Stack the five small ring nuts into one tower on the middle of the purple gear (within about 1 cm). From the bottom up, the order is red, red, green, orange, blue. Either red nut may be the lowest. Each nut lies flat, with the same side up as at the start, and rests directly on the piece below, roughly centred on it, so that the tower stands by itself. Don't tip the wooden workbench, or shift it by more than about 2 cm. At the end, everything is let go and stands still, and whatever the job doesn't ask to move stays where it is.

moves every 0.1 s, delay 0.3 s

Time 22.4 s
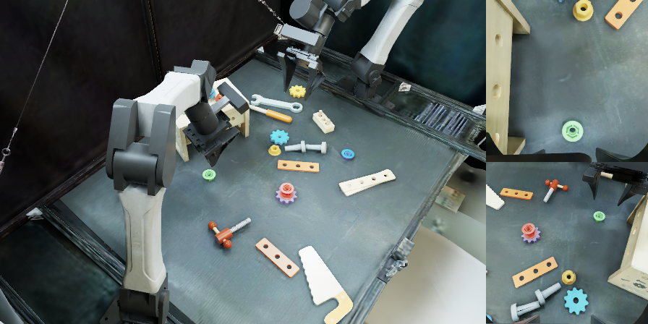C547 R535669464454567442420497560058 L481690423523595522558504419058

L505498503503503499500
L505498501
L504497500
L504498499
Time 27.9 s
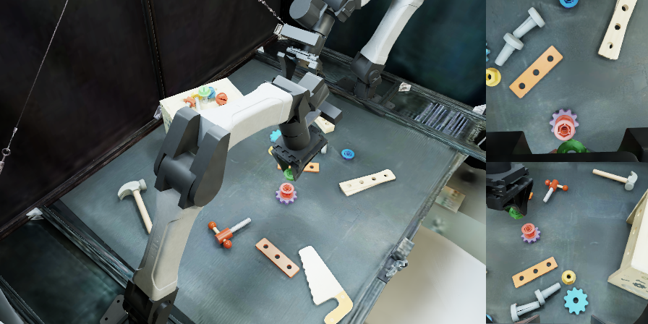C547 R535669464454567442420497560058 L534684406522595522568502427030

L497503506502498500490
L496503505
L495503504
L495503503
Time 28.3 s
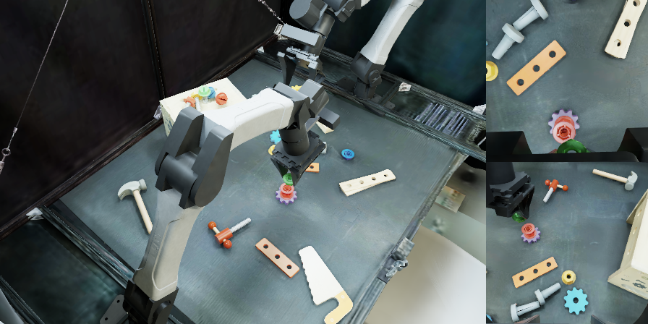C547 R535669464454567442420497560058 L534687406520595523571502430030

L496503502
L497501501
hold
hold
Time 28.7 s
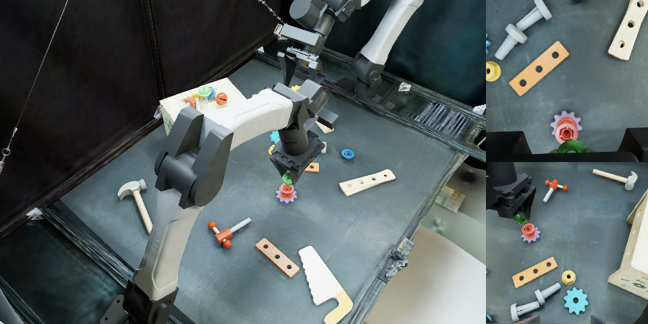C547 R535669464454567442420497560058 L533688407519595524572503430030

hold
L501500503
L501501505
L501502505
L502503505
L503509504
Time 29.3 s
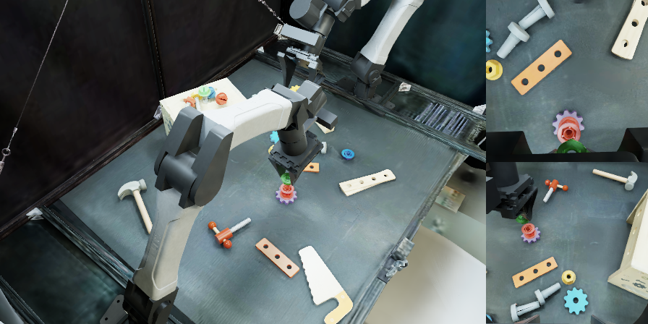C547 R535669464454567442420497560058 L532688408519595524572503431030

L504515503
L503519502
L501521501
L502515501
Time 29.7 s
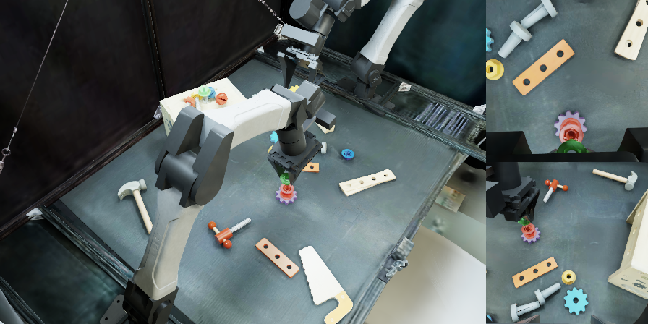C547 R535669464454567442420497560058 L532689408519595525573503431030

L503508502
L503504502
L502503501
L501503500
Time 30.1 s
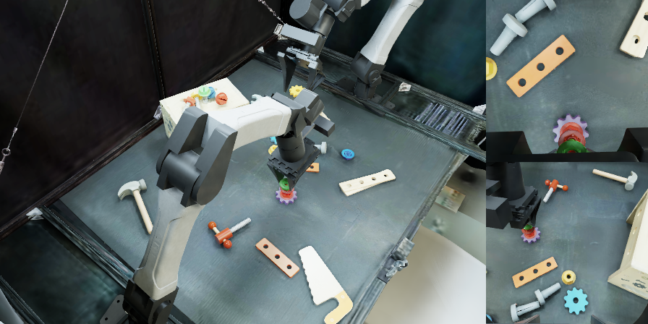C547 R535669464454567442420497560058 L532694408519595524573503431030

L501503500
L500503499
L500502499
L501501500
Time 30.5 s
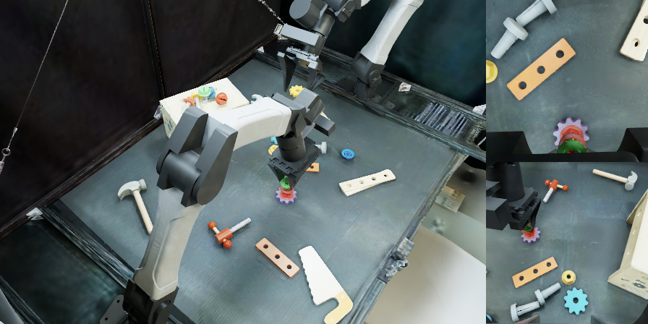C547 R535669464454567442420497560058 L533694409519595525573503431030

hold
hold
hold
L501498500
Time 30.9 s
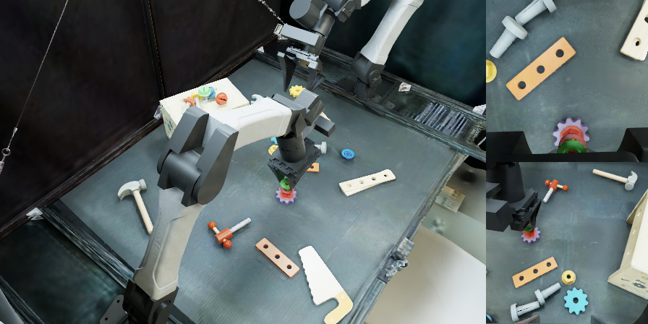C547 R535669464454567442420497560058 L533695409519595525573503431030

L501498500
L501499500
L501501500
L500501500501500500529
L500501500501500500529
L500501500501500500527
L500501499500500500507
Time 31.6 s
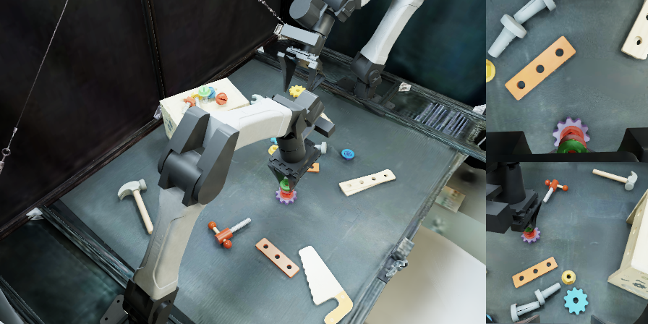C547 R535669464454567442420497560058 L533696409519595524573503431030

hold
hold
hold
hold
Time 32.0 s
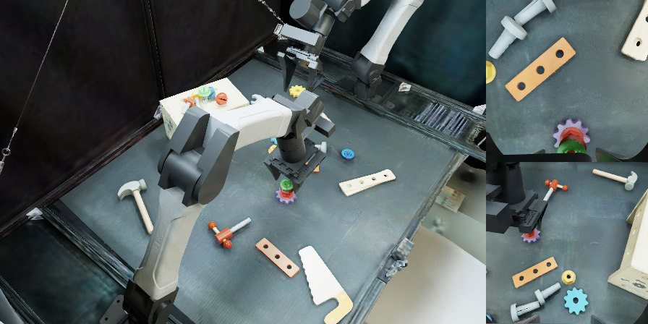C547 R535669464454567442420497560058 L533696409519595525573503431058

R512504495502498499500
R524509490503496498500
R547518481506492496500 L501491501502500499500
R567527477509489494500 L502483502503500498500
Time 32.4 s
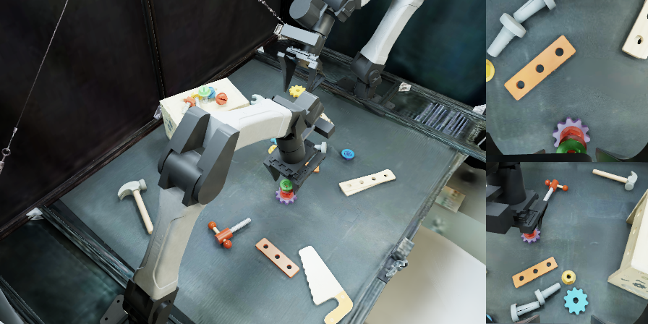C547 R535669464454567442420496560058 L533696409519595524573503431058

R578535476511488493500 L501473506505500495500
R578539480513490492500 L501462511507500493500
R565547487512495494500 L497455535511501490500
R552553492511499496500 L492450559514502486500
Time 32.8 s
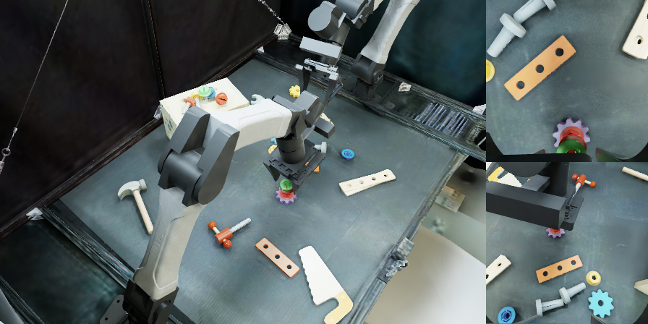C547 R550673455463570439412495547058 L533696409519595524573503431058

R528551499508504498500 L488456581516503485494
R510544500504506499500 L487469590515504485494
R498524499499506501500 L493497578511506488500
R496511496497504502500 L498523561506508492500
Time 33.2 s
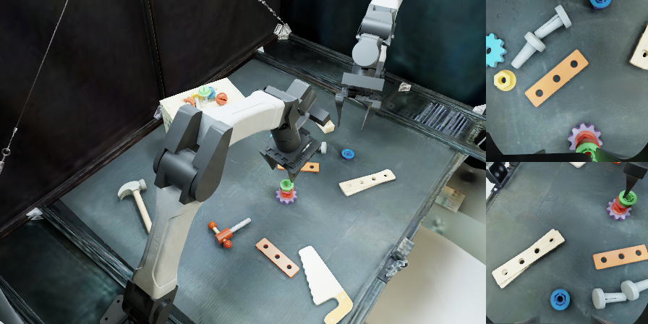C547 R574686449477579443406496533058 L530690418524592531573504432056

R497504496497503502500 L503534532501508495500
R498504498 L508529516501507496500
R499506502 L511509508503505495500
R500507503 L511498506503504495500
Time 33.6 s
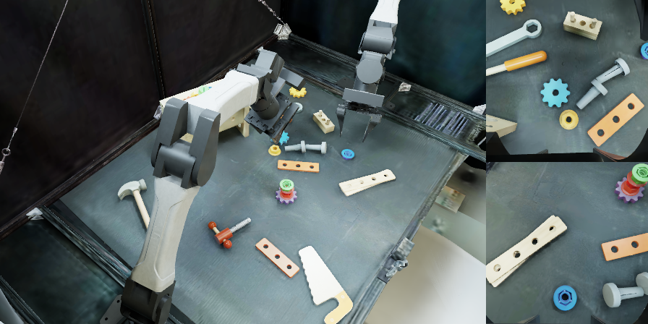C547 R575693449475580446407495537058 L523690443532585542574505433052

R501507504 L508496503502503496500
R501505503 L507496501501503497500
R501502501 L506497500500502497500
L505497500500502497500
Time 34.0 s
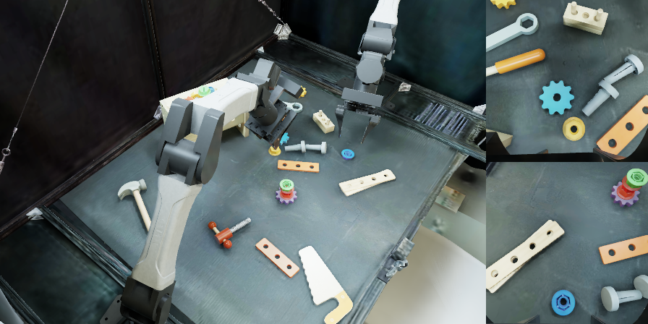C547 R574694448473579445408495538058 L523695446534584541572505431052

L505497500
L503498500
L502498500
hold
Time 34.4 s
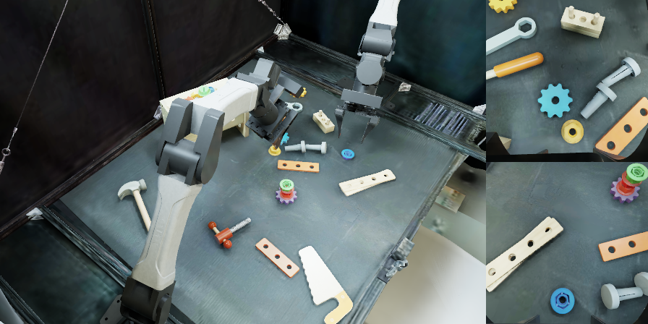C547 R574695449473579446408495539058 L524695446536584541571504430052

hold
hold
hold
hold
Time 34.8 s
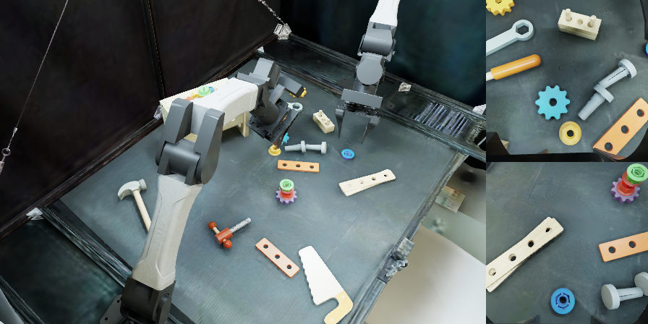C547 R574695449473579446408495539058 L525695446538583541571503429052

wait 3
R498501492 L506500506
R497502484 L513501511
R497502484 L512502511
R496496485 L508507503
R495490485495500501500 L501513494496500503500
R494490486495500501500 L499514493495499503500
R495497488496500501500 L499520493495499503500
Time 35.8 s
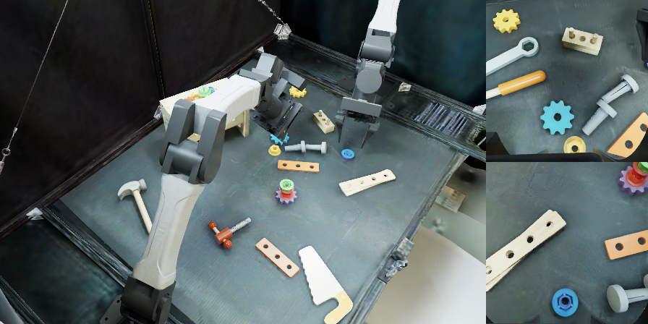C547 R575699448475582449408495538058 L528692451540580544570504429052

R496504489496500501500 L499526493495499503500
R496510491497500501500 L498532494496499503500
R497516494 L498537494496499503500
R498517497 L499536494496499503500
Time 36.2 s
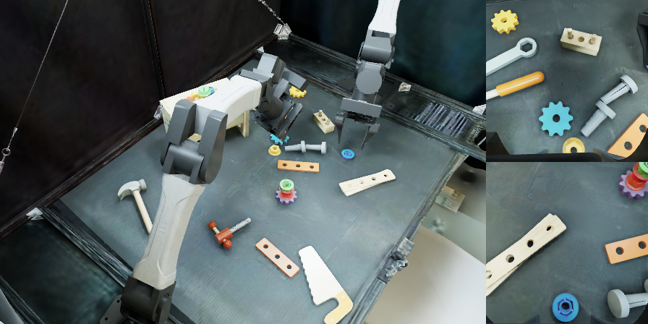C547 R575699446474581448408495538058 L529693450540581544570504429052

R498513497 L500531496497499502500
R498506495 L500523497
R498501495 L500518497
R498500496 L500515497
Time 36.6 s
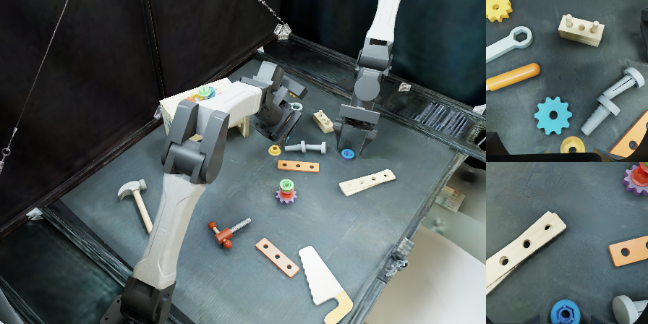C547 R574704446474581448408495538058 L528699449539582542570503429052

R498501498 L500515496497499502500
L499515495497499502500
L499515495497499502500
L499512496497499502500
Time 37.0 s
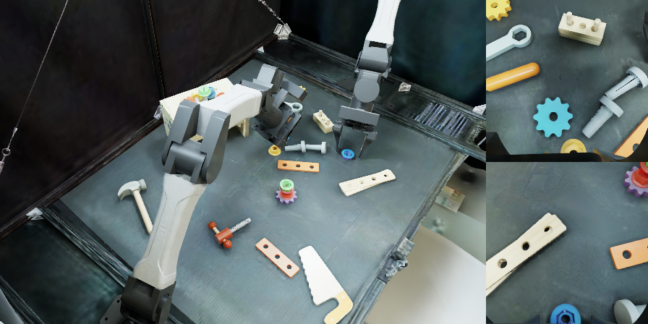C547 R574704445473580446408495538058 L528700450539581543570504429052

L499506498
hold
L499496501
L499496501
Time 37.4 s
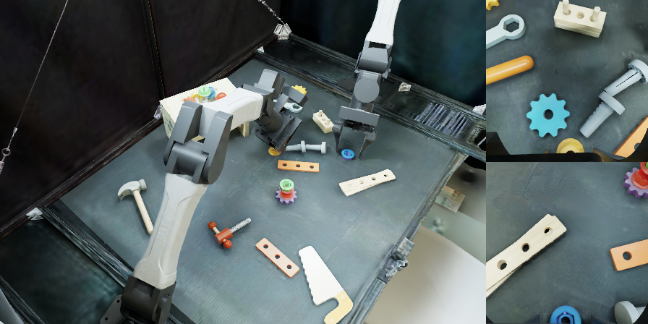C547 R574704444473580446408495538058 L528704449538583541570503428052

L499495501
L499495501
L499496501
L500496501
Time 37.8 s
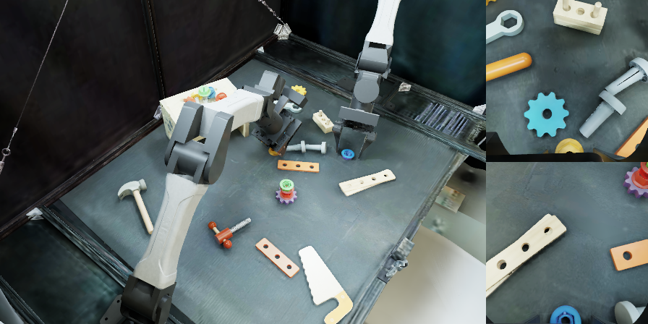C547 R574705444473580446408495538058 L528705448538583540570502429052

L500496501
L500496500
L500496500
L500497500
L500496501
L500497501
L500497501
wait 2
L500499500501500500460
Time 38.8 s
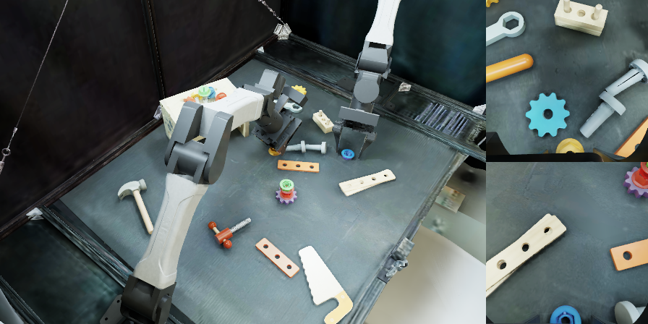C547 R574705444473580446408495538058 L529704449538583540570503429052

L500499500501500500460
L500499500501500500462
L500499500500500500481
L500499500500500500481
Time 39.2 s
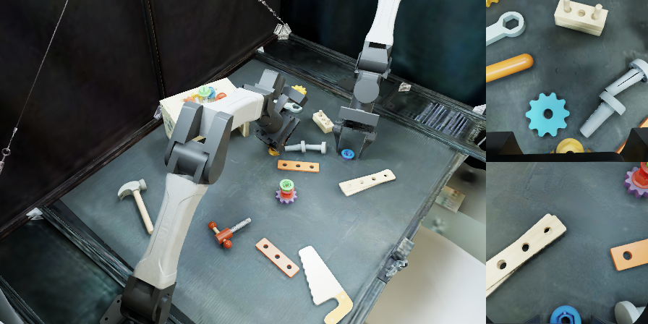C547 R574705444473580446408495538058 L528704449538583540570503429030

L500499500500500500481
L501486499502500498490
L501473499503500496490
L503449488505499495490
L503427477507498494490
L504423454505497496490
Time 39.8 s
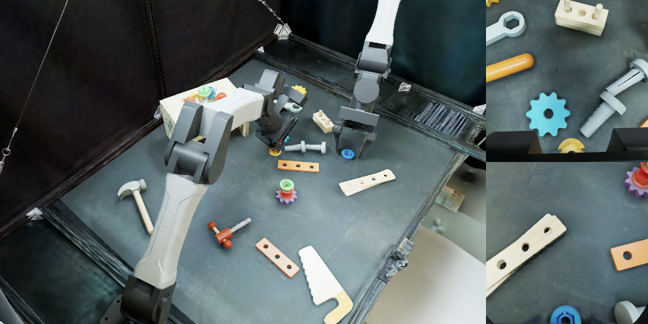C547 R574705444473580446408495538058 L528704449538583541570503429020

L507430438502496498490
L507453422497495501490
L504476414493494505490
L497506421492493506490
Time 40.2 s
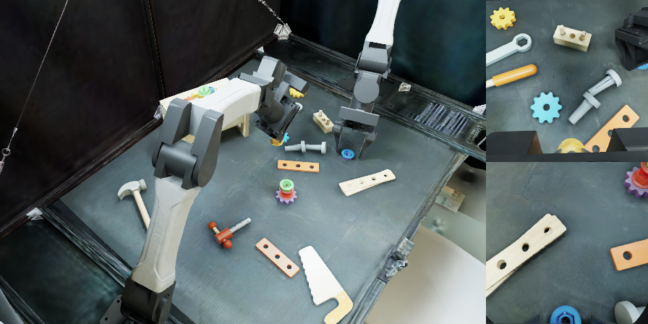C547 R574705444473580446408495538058 L529686441540579546572504431020

L493523431492493506490
L491531458495493504490
L495529483499494501490
L499514502503495498490
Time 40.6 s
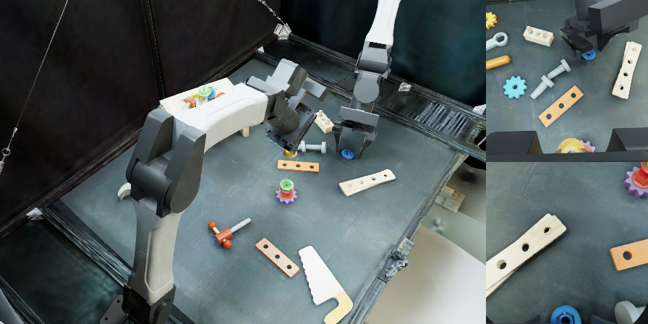C547 R574705444473580446408495538058 L534676416538581544572504431020

L502502509505497496490
L505494510505498496490
L504495508504499496490
L502496506503499497490
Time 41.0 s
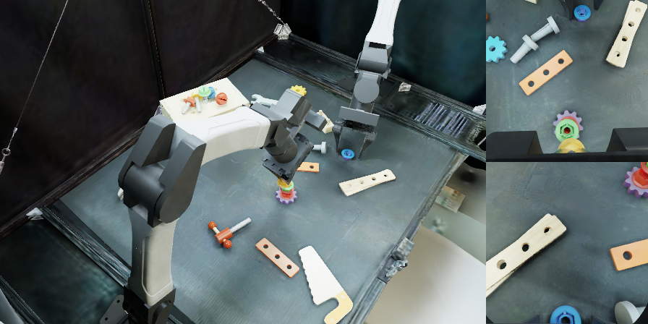C547 R574705444473580446408495538058 L531686406531586540575503434020

L502496505503499497490
L501497504503499498490
L499498502
L499497502
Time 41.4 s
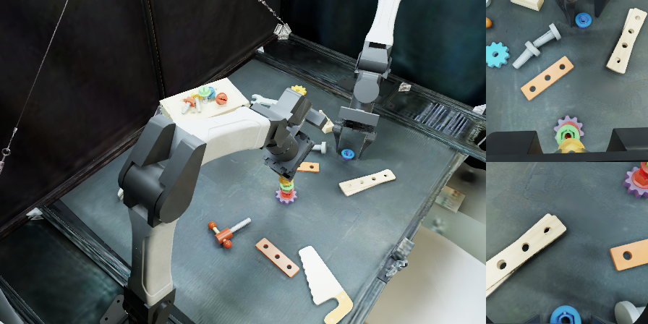C547 R574705444473580446408495538058 L532685407533584542575503434020

L499497501
L499498501
hold
hold
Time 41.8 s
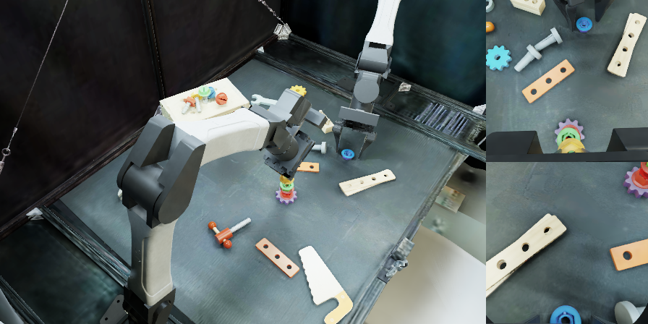C547 R574705444473580446408495538058 L533685408534583544576504435020

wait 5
L502502503
L505503507
L505504507
L505504507
L506512506
L506519506
L506524506
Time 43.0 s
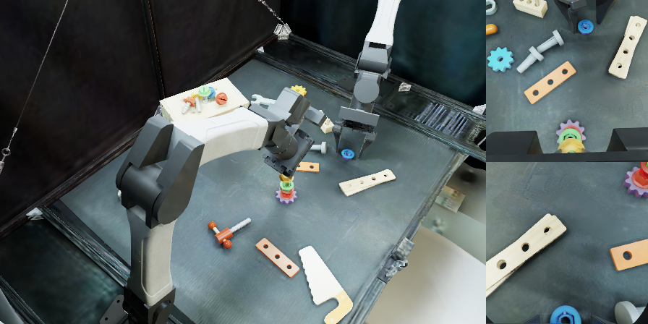C547 R574705444473580446408495538058 L532684408534583545576504435020

L504530504
L502529502497501502490
L502525501497501502490
L502520501497501502490
L502517501497501502490
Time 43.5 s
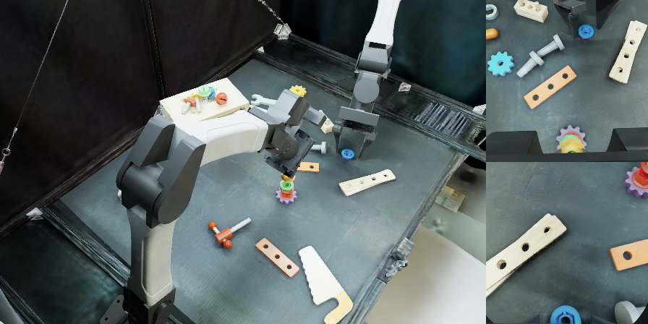C547 R574705444473580446408495538058 L533686410535581547576504435020

L502517501497501502490
L502518500497501502490
L502515500497501502490
L501509499
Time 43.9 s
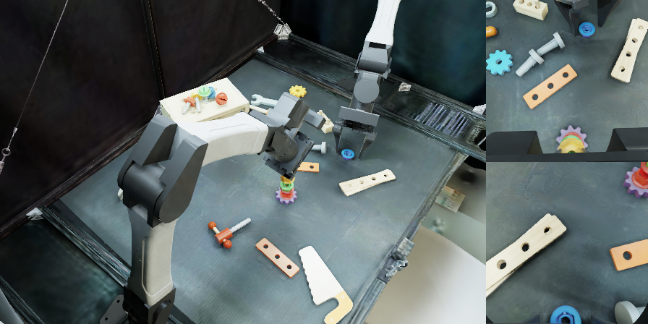C547 R574705444473580446408495538058 L533687410535581547576504435020

L501503500
hold
L501498501
hold
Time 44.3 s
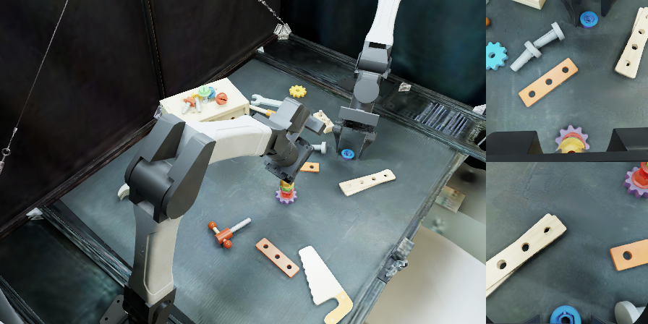C547 R574705444473580446408495538058 L533692410533583544576504435020

L501498501
hold
L501498500
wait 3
L501500500
L501501500
R501500500500500500460 L501501500500500500539
R500500500500500500460 L501501500500500500539
R500500500500500500460 L501501500500500500535
R500500500500500500470 L501501500500500500514
R501500500500500500470
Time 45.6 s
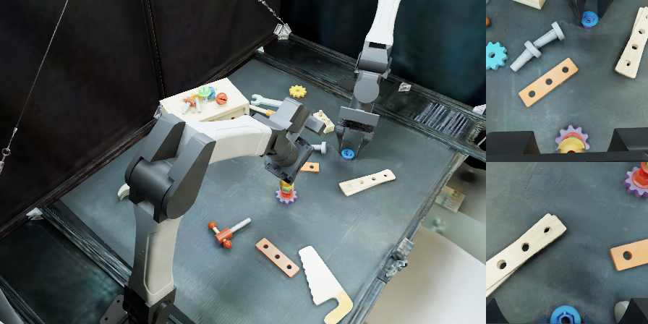C547 R574705444473580446408495538037 L533692410533583544576504435033

R500500500500500500470
hold
hold
R499487498497500501490 L501493501502500499500
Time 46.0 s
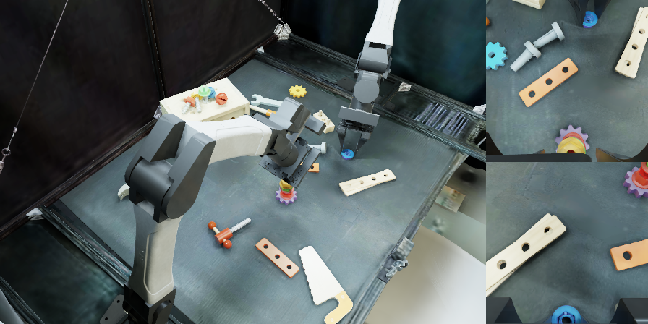C547 R574705444473580446408495538030 L533692410533583544576504435058

R498474497495500502490 L501485501503500497500
R488451489493502503490 L500472500505500496500
R478431480490504504490 L499459498507500494500
R461425467492507503490 L484444481507500494500
R450430462495508502490 L469432463506500494500
R444450462502509499490 L450444441501500499500
R444468464508509495490 L438465427495500504500
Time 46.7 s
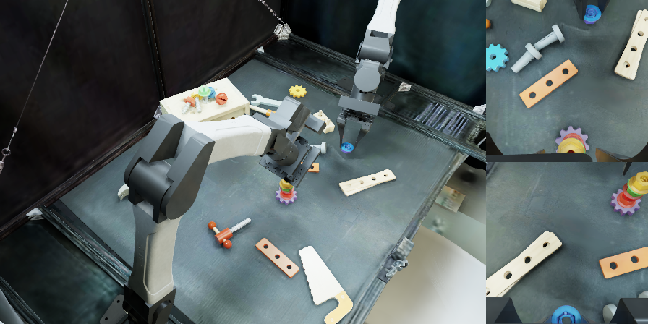C547 R570693441470576442409495541030 L533689410535582546576504435058

R444479465510509494490 L434491423491500508500
R443480465509509493490 L434506423488500510500
R450494469506507495490 L445510435489500509500
R457508474504506496490 L456508448491500508500
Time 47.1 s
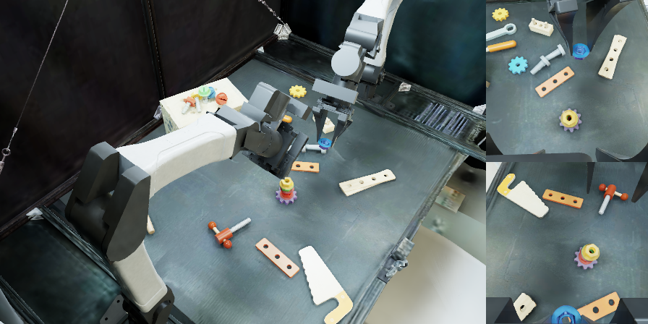C547 R549676425462574445415494552030 L523668398541574553577504436058

R477522488504503496490 L471507466493500506500
R490527495503502496490 L480509477494500505500
R497514499 L485510483495500504500
R498503498 L487509485496500504500
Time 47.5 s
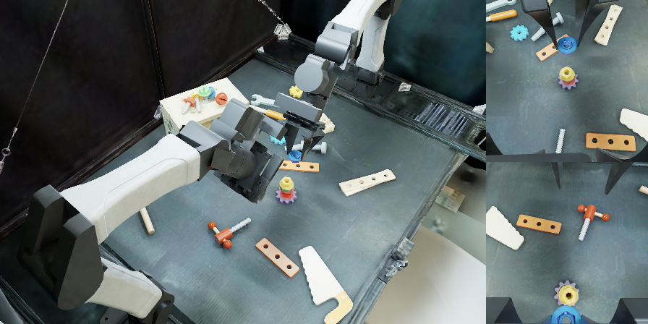C547 R531676413460578452419494559030 L510667382537579549576504436058

R497500497 L488508486496500503500
R497499496 L488506487496500503500
R497499497 L490505489497500502500
R497499497 L493502493
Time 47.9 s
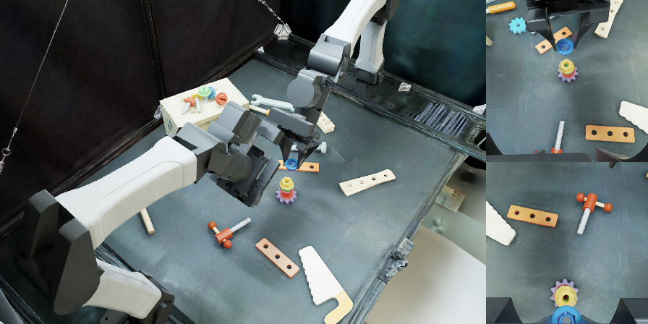C547 R530681413461581456419494559030 L508669380536581547576504436058

R497499497 L497501496
R498500498
hold
hold
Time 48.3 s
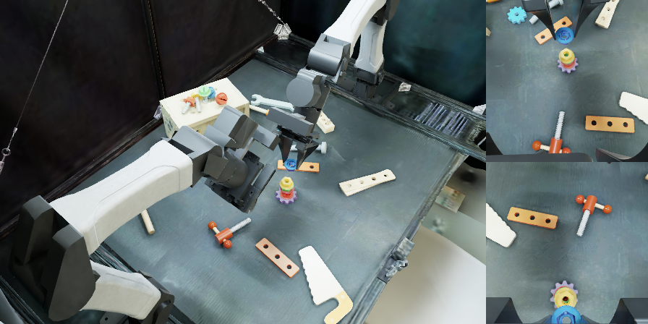C547 R530681413461580455420494559030 L505670377534583545576504436058

hold
hold
hold
R498502494
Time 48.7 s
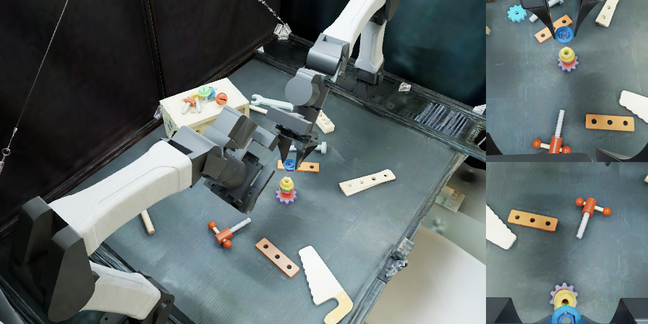C547 R529681412461580454420495559030 L505670377533583545576504436058

R495503489
R495502489
R496495490
R497489492498499503490
R497487492497499503490
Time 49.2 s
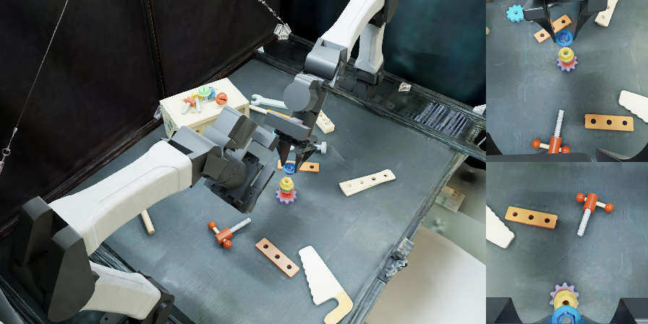C547 R529684412462581456420495559030 L505670377534583544576504436058

R497494493497499503490
R497501493497499503490
R498506493498499503490
R500512496
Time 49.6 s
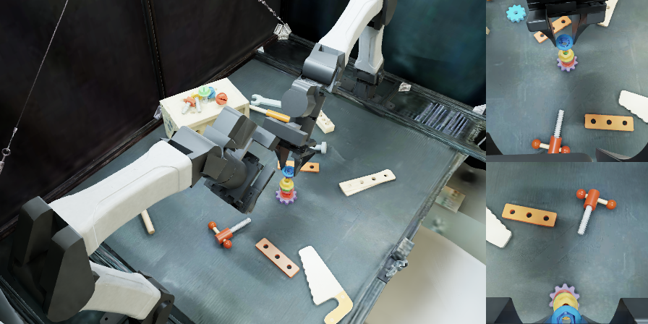C547 R529686411463582456420495560030 L505670377534583544576503435058

R501509498
R500505498
R500500498
R500499498
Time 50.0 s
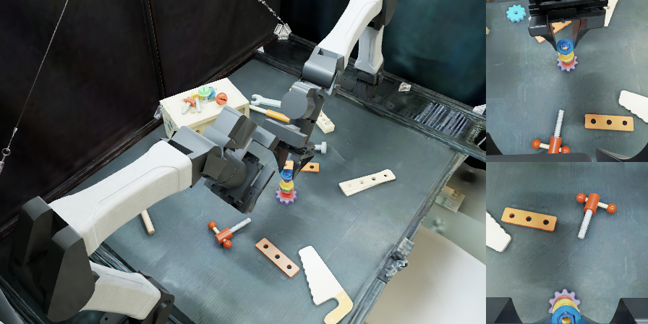C547 R528688410462580455420496560030 L505670377534583544576504435058

hold
hold
hold
hold
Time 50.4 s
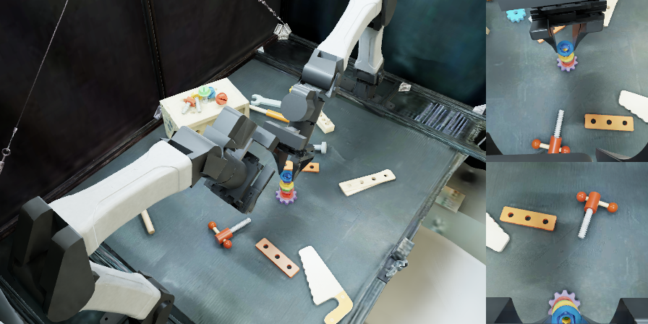C547 R528688410462580454420496560030 L505670377534583544576504435058

hold
R500502500
R500503500
R500503500500500500528
R500502500500500500528
R500501499500500500527
R500501499500500500507
